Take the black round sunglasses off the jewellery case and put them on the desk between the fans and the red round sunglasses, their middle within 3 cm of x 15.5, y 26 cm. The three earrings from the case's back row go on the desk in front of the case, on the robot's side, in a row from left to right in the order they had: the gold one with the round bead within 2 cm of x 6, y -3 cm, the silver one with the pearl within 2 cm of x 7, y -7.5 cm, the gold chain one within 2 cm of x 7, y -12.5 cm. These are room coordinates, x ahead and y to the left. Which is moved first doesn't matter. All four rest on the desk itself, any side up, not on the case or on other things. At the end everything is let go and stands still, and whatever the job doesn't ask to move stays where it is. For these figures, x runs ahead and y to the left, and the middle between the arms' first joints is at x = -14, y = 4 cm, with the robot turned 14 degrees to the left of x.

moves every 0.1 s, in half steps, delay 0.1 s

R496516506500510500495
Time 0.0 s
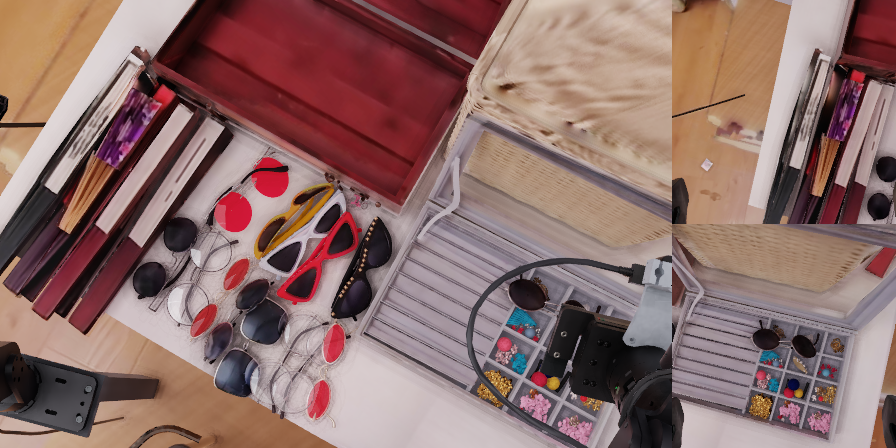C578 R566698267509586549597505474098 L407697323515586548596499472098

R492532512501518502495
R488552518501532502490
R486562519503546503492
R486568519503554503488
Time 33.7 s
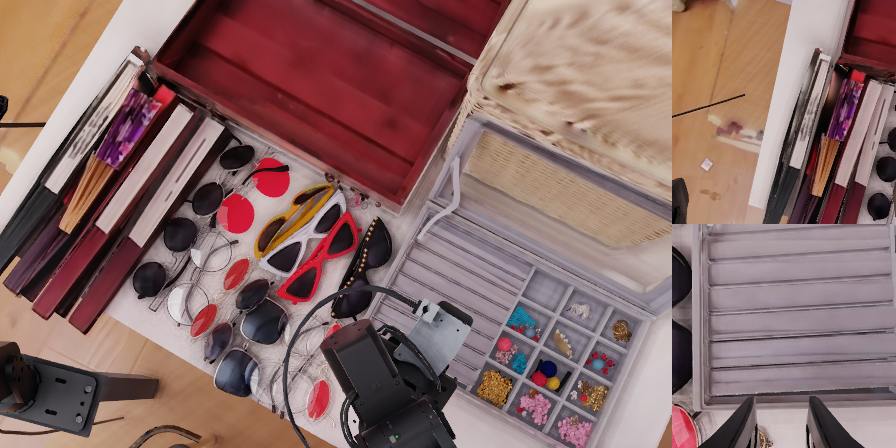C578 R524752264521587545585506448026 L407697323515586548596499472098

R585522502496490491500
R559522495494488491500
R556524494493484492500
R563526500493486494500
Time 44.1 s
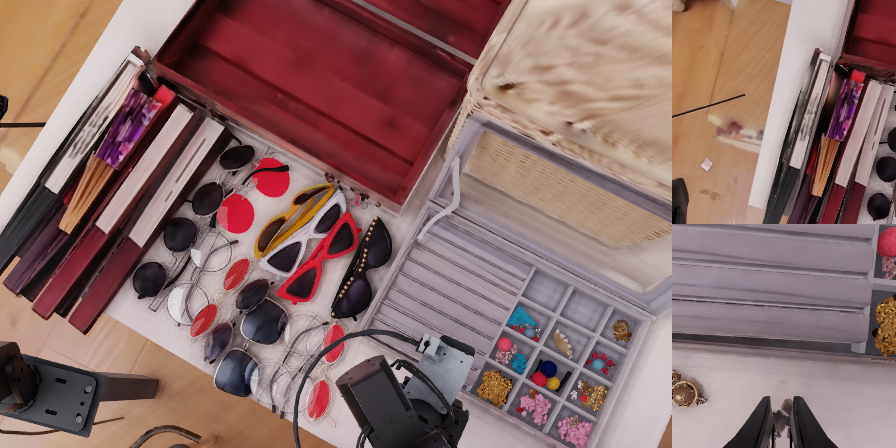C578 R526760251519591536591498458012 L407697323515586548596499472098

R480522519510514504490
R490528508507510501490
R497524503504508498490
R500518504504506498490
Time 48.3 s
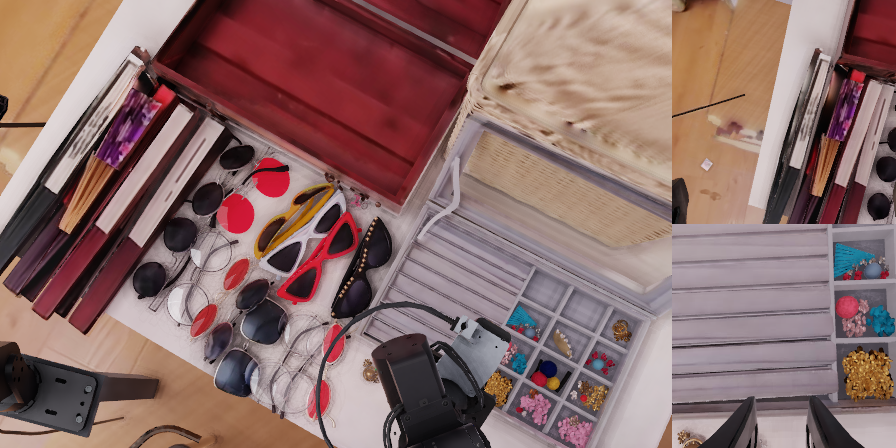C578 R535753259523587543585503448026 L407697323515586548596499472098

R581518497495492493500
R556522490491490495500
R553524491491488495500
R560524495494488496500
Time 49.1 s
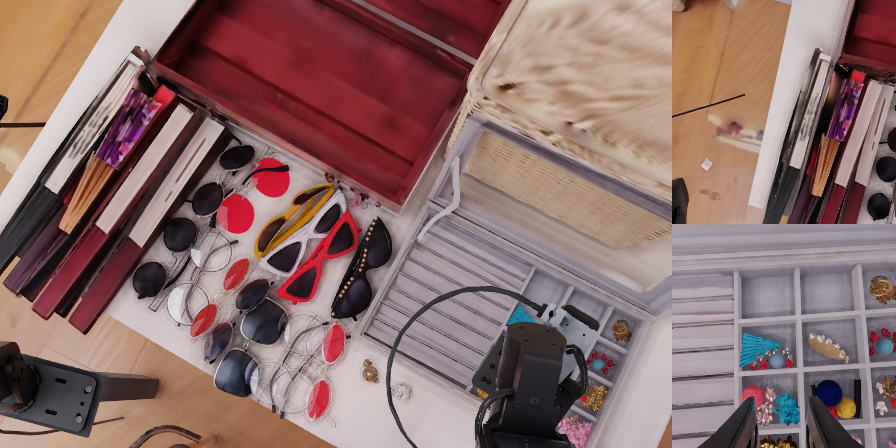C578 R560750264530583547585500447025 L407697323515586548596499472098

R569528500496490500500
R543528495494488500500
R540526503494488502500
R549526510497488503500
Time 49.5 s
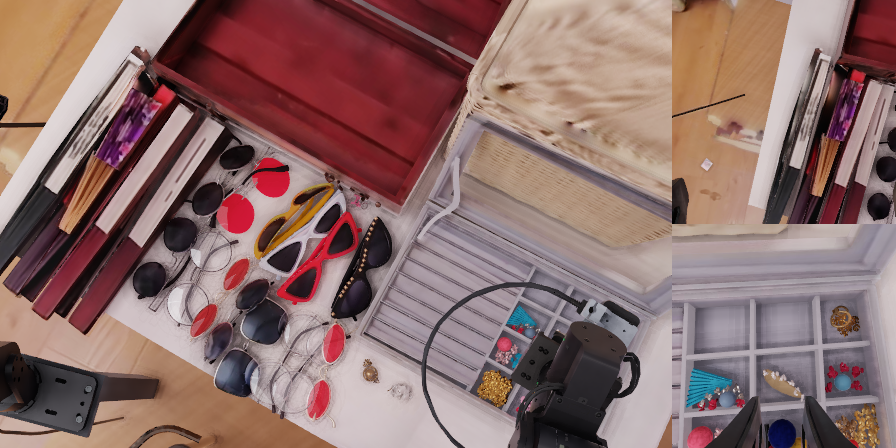C578 R572752265533582547584497447022 L407697323515586548596499472098

R565526517499492503500
R562520524503490501500
R551516529504490500500
R538516525503490501500
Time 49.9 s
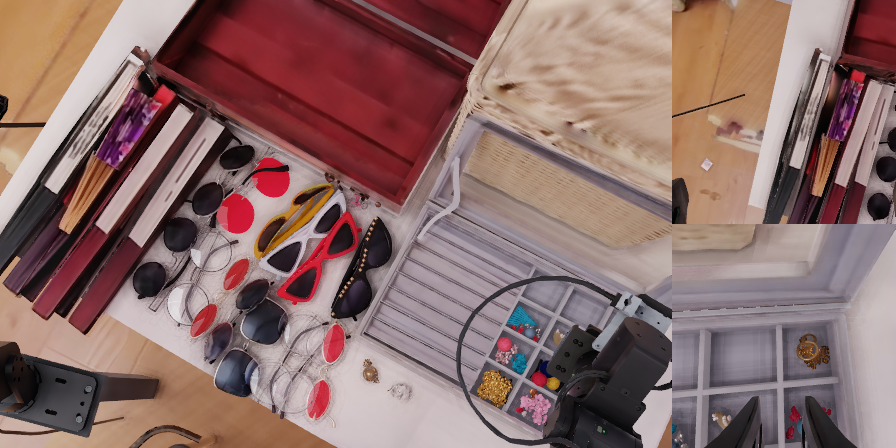C578 R583756268533582547584496446022 L407697323515586548596499472098

R530516520502492504500
R526512517503492503500
R516506513503494503500
R511506511503494503500
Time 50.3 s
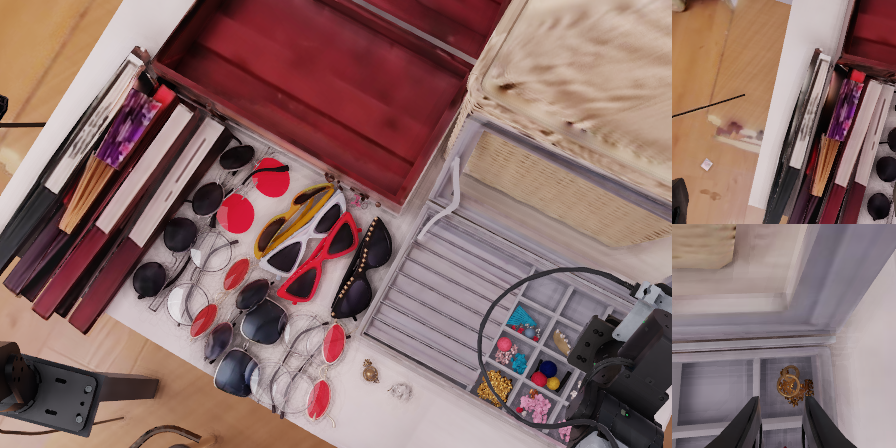C578 R589758270533582547585495448022 L407697323515586548596499472098

R509506511504496505500
R513508512504496505500
R512508513504496505500
R512508513503496503500
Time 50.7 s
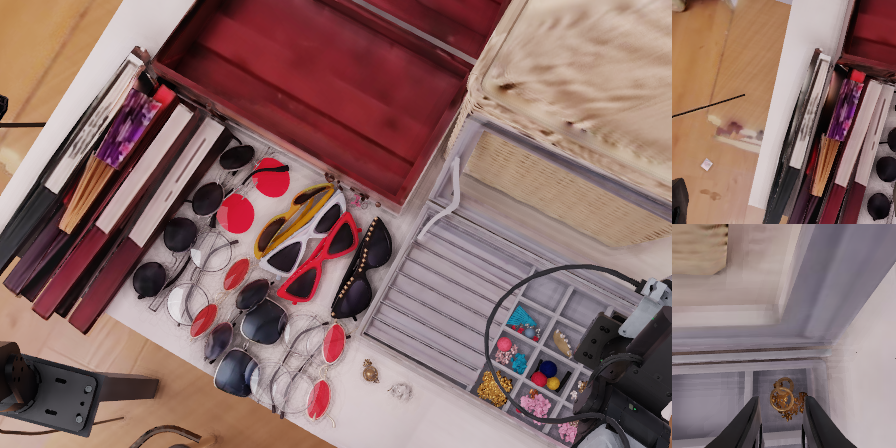C578 R591760272533582547586495449022 L407697323515586548596499472098

R511508511
R507506508
R504504505
R502500506504498505500
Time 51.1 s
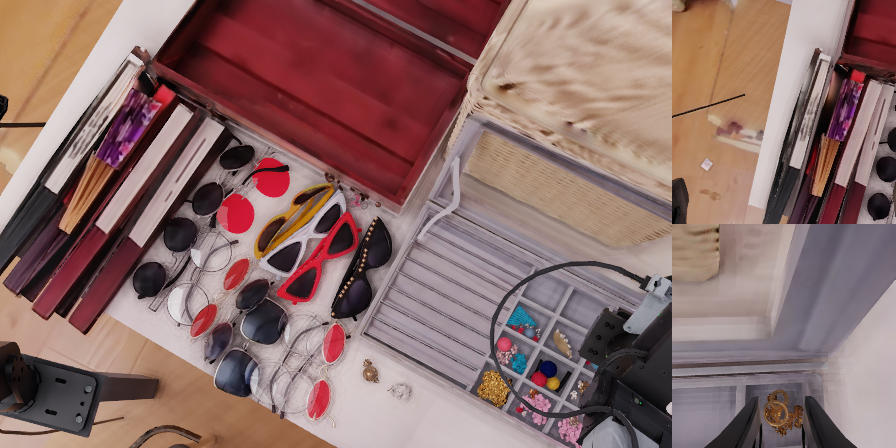C578 R593761273533582547586495449022 L407697323515586548596499472098

R502500506504498505500
R500500504504498505500
hold
hold
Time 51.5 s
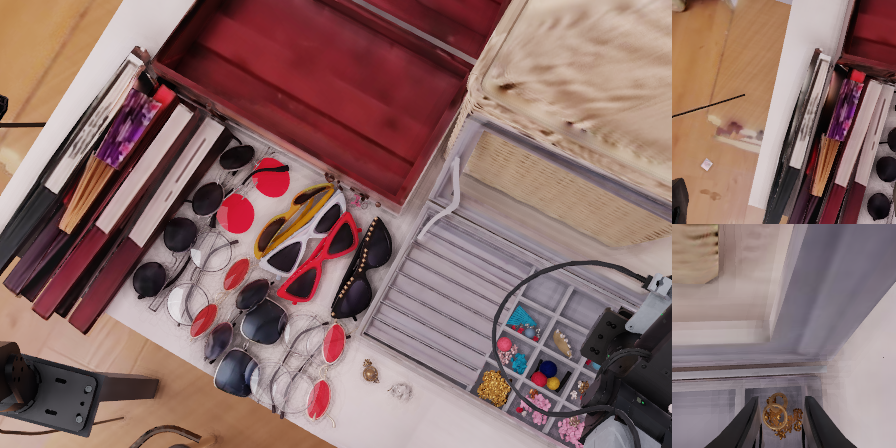C578 R593761273532582548586496449022 L407697323515586548596499472098

hold
hold
hold
hold
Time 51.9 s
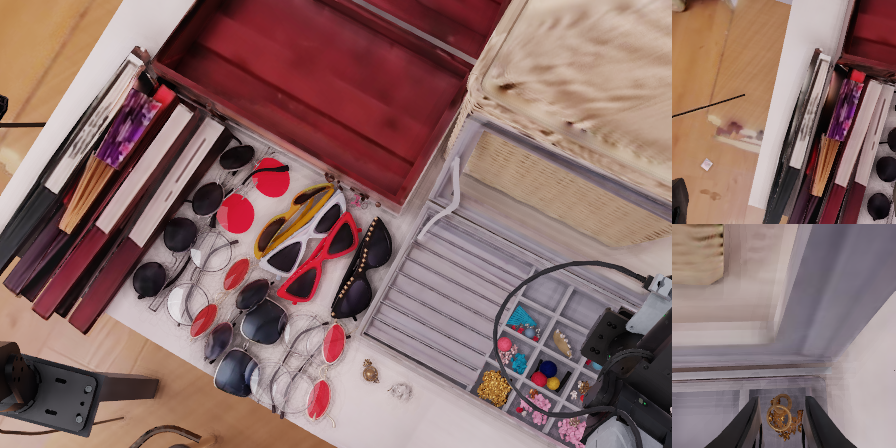C578 R593761273530582549586498450022 L407697323515586548596499472098

hold
R499512498496502500500
R498524496491504499500
R497532493487504501500
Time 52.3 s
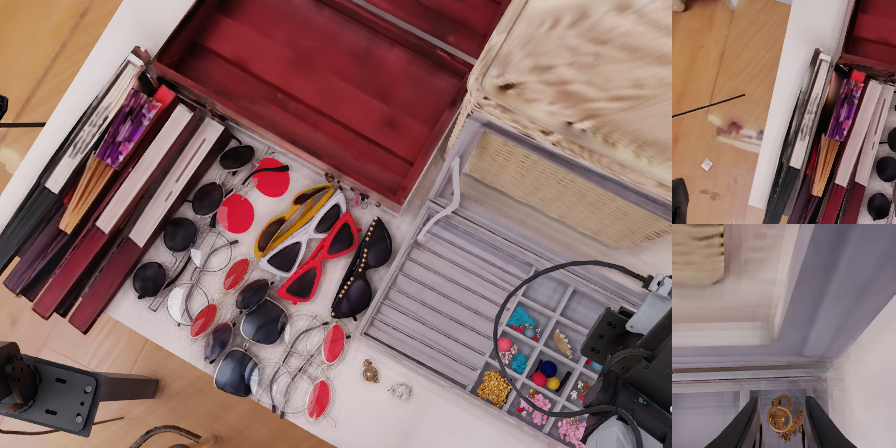C578 R593762274530582549587498450022 L407697323515586548596499472098

R497530493487504501500
R495524493489504500500
R496520495491504499500
R496518495492504501500
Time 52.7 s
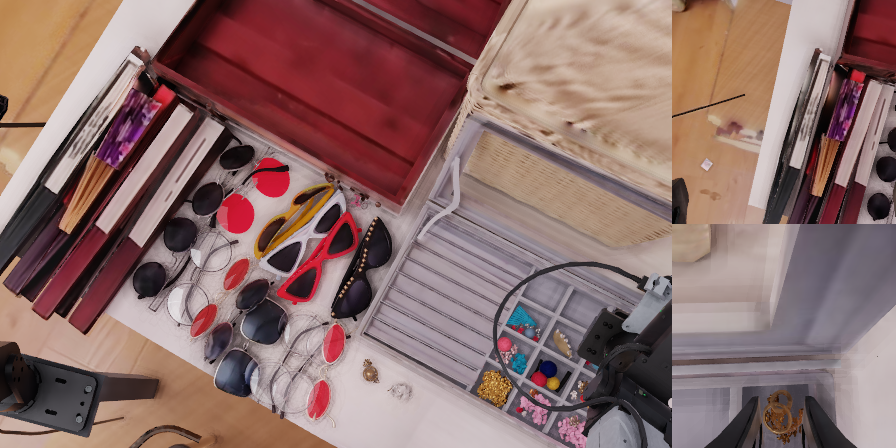C578 R593766272529585544586497449022 L407697323515586548596499472098

R496520495492504501500
R495518498494502500500
R497516497494502500500
R497510497
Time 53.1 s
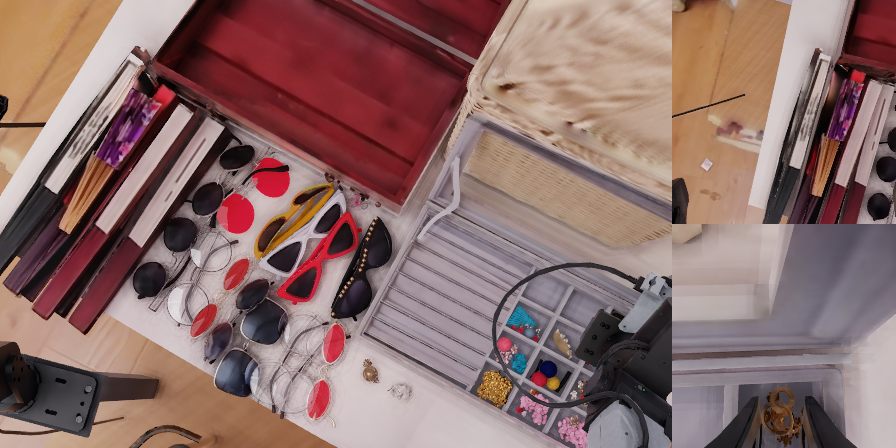C578 R592769272527587542586497449022 L407697323515586548596499472098

R497506499
R497502499
hold
hold
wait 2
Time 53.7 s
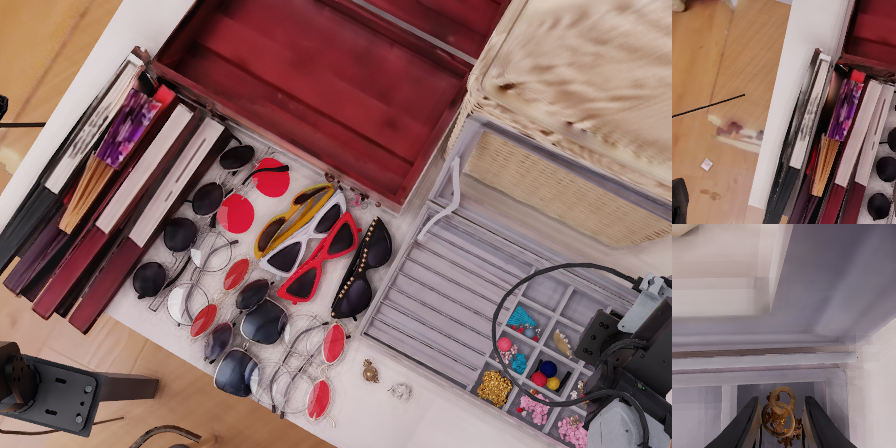C578 R592770272527587541586497449022 L407697323515586548596499472098

hold
hold
hold
R497500499500502500478
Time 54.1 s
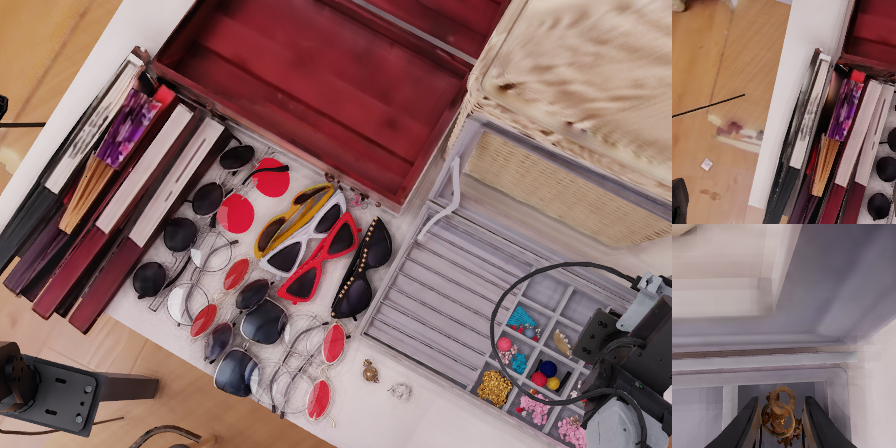C578 R592770272528587540586496449022 L407697323515586548596499472098

R497500499501500502478
R497504497499500503489
R497504497499500503489
R497504497499500503489
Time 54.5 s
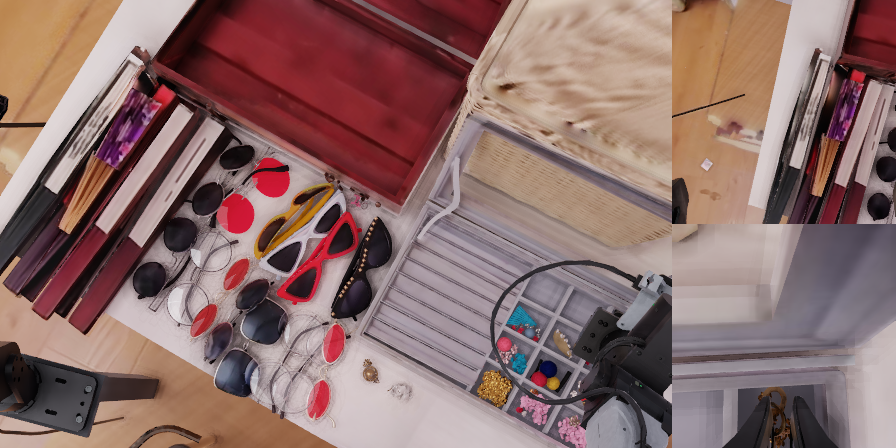C578 R592770272529587540585496448012 L407697323515586548596499472098

R497504497
R497502497
R497502497
R498502496
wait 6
R497474499509500494490
R497446499514500488490
R487414495523500482490
R479392491528500480490
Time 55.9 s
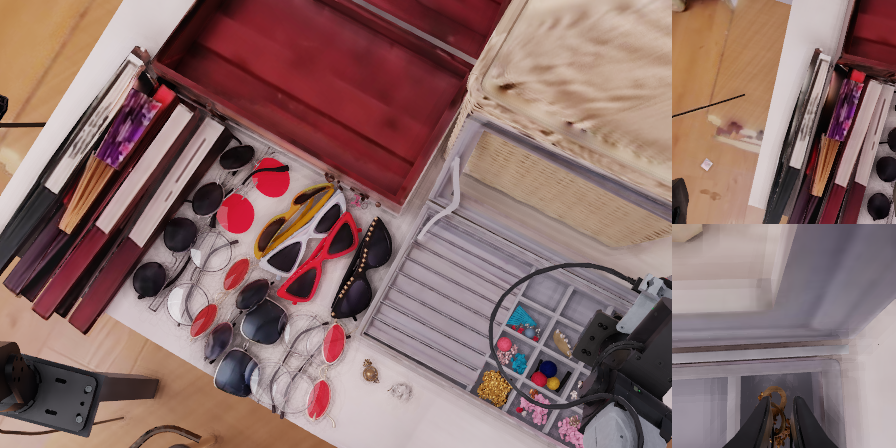C578 R592766271530585542585496448012 L407697323515586548596499472098

R454422482518500486490
R434458475509500494490
R424490466497502499490
R447496472497506499490
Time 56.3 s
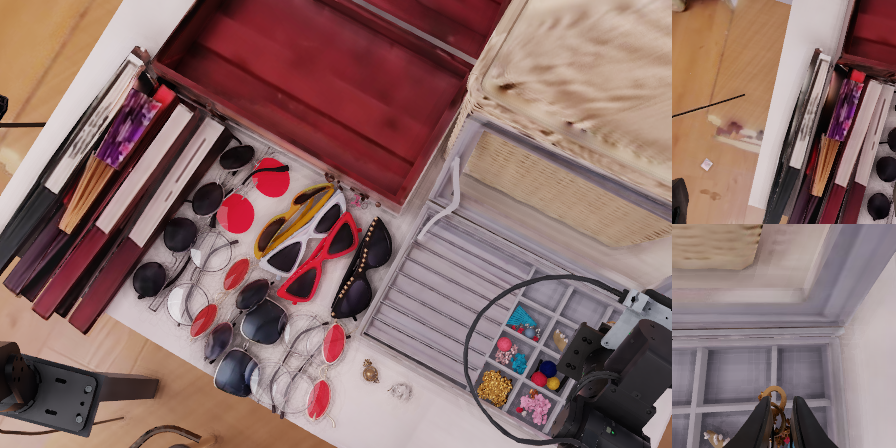C578 R583754268532580550587496451012 L407697323515586548596499472098

R453492474499508498490
R447492470499508498490
R434494464497508499490
R455492475501510497490
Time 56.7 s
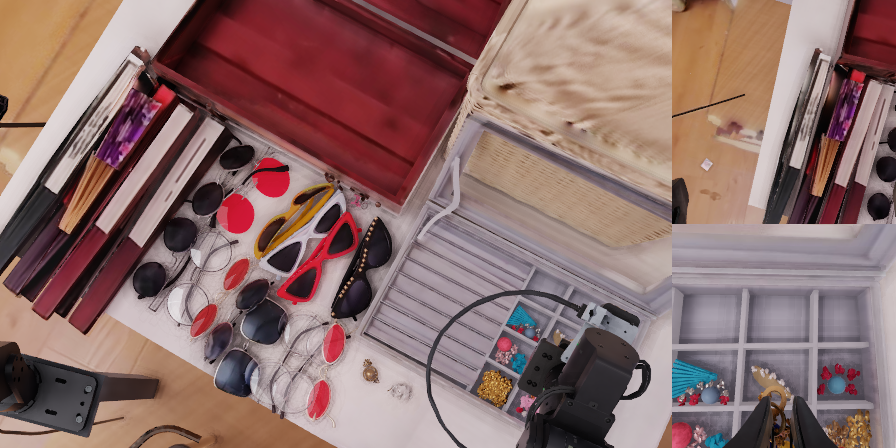C578 R571754263530583546588495452012 L407697323515586548596499472098

R457494474499512498490
R449498469497512499490
R436496466498510501490
R456492477504512498490
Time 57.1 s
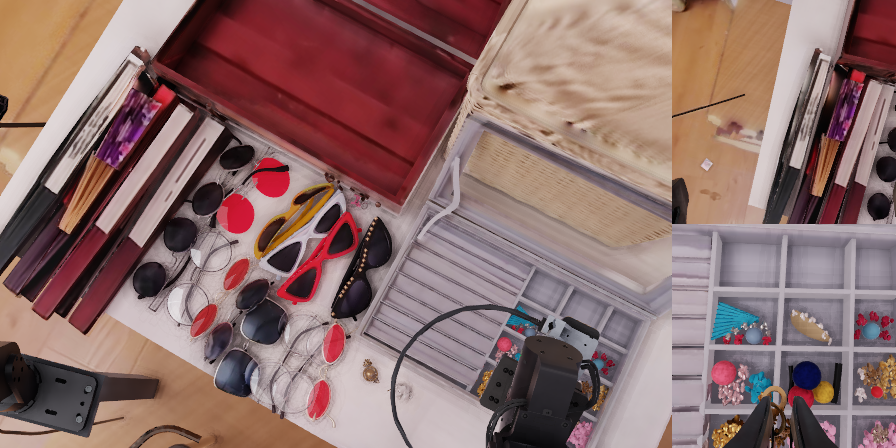C578 R559754258528586542588495453012 L407697323515586548596499472098

R458494476504514498490
R450494473502514499490
R439492471502512499490
R458486487506516500490
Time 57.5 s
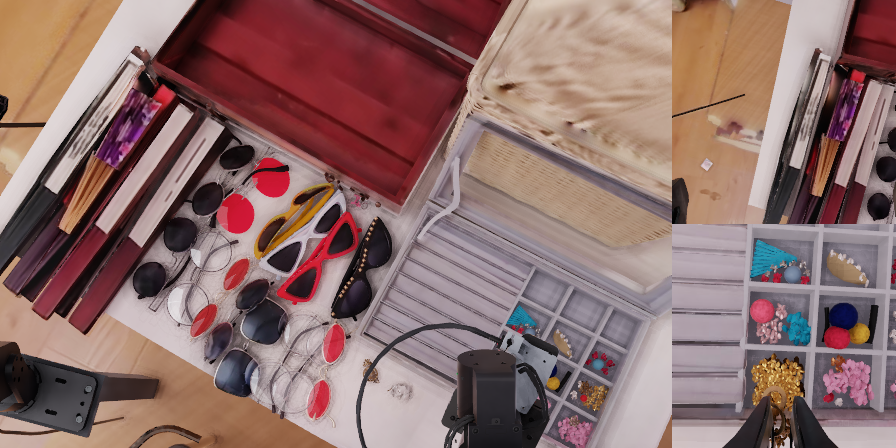C578 R548755251526589537589493455012 L407697323515586548596499472098

R458492493511518500490
R449498497512516502490
R439506495510514503490
R457524500510516503490
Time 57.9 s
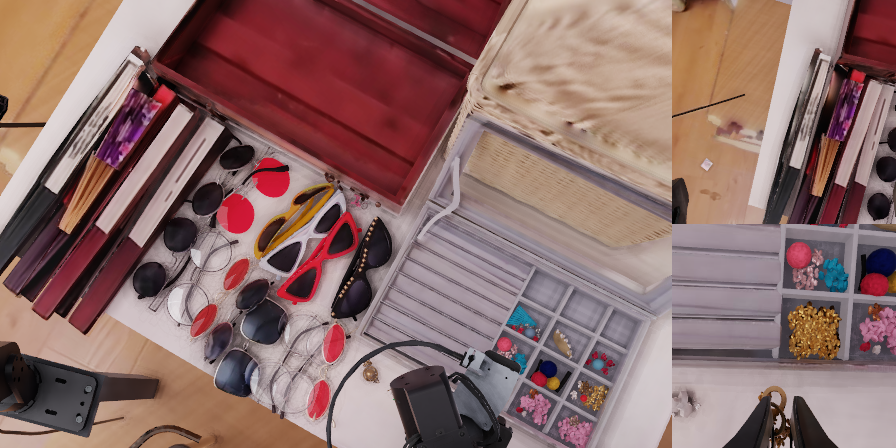C578 R538757247525591534589492455012 L407697323515586548596499472098

R474532506512516502490
R490538508511514500490
R498540501506510498490
R501532502505506496490
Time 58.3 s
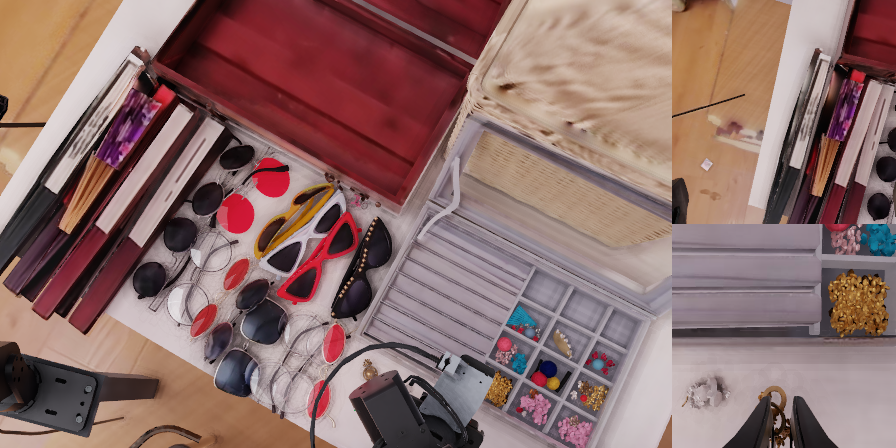C578 R533762246524591534587495450012 L407697323515586548596499472098

R502526504507504495490
R505522507507502495490
R507520508507502495490
R509518505507502495490
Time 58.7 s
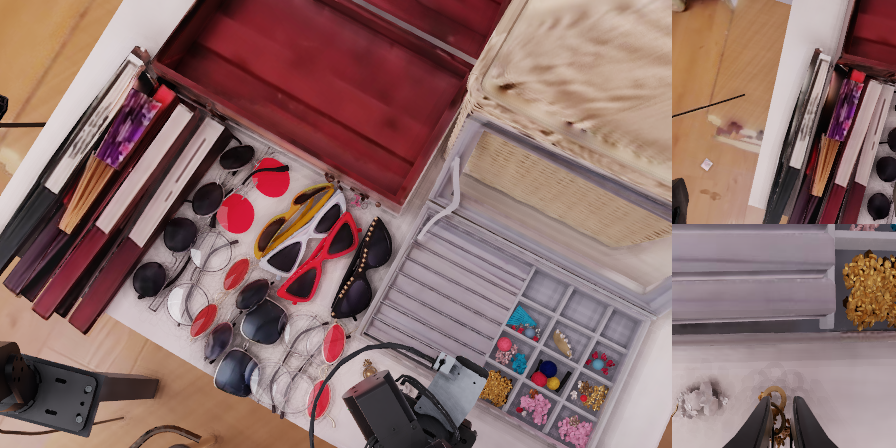C578 R532767246525591533586495449012 L407697323515586548596499472098

R510518504507502495490
R510518504505502496490
R509516507504502494490
R509510505504502494490
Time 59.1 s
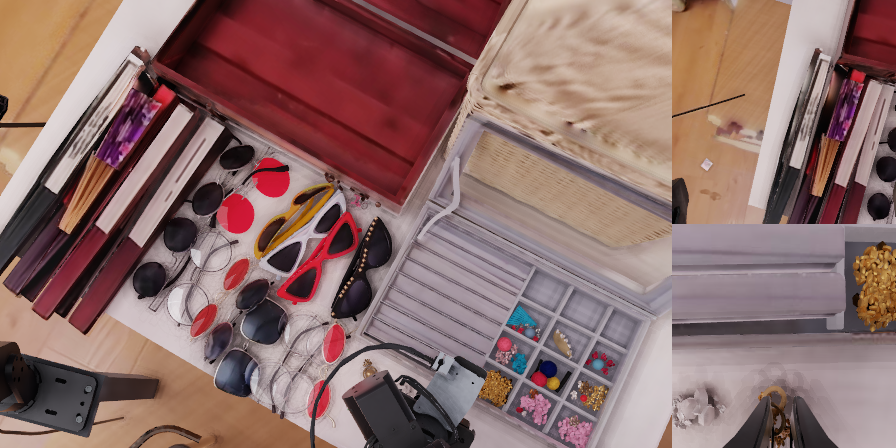C578 R532770246524591533586495449012 L407697323515586548596499472098

R509506505505500496490
R509502505507502495490
R509502505507500495490
R509500505507502495516
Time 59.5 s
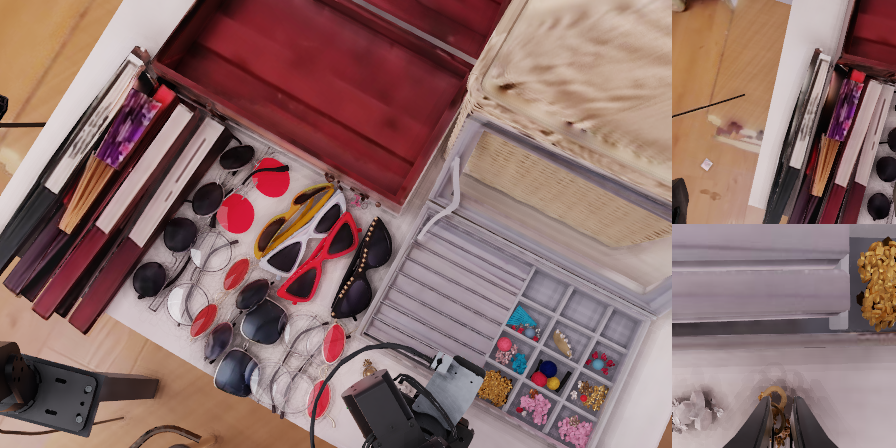C578 R532771246525591532586495449012 L407697323515586548596499472098

R509500505507502495516
R509500505505502496513
R506500504
R503498503
